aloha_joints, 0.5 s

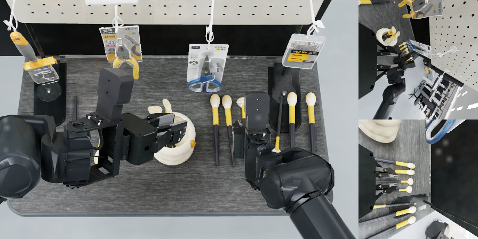R joints -29 -20 43 -70 -56 34 -32, 585 -142 41, 66 5 -75, 7 -100 -1, 19. L joints -37 43 -42 -115 98 46 28, 471 19 313, 49 -67 -55, -57 -73 38, 26. Camera 132 -9 1143, 39 2 -92, 5 -100 0
[-0.654, 0.749, -0.732, -2.012, 1.718, 0.807, 0.493, 0.24, -0.512, -0.348, 0.753, -1.218, -0.984, 0.601, -0.553, 0.18]

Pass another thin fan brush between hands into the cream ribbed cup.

[-0.655, 0.749, -0.732, -2.012, 1.717, 0.807, 0.493, 0.24, -0.515, -0.331, 0.763, -1.166, -0.954, 0.552, -0.525, 0.17]
